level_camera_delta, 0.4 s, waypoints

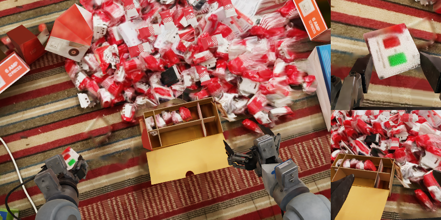R 196 1100 232, -35 58 73, 91 1 42, 101. L -265 1218 172, -10 82 56, 89 -17 42, 56. Camera 1328, 0 97 26, 100 0 0

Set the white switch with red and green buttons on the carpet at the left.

L455532468501500501459
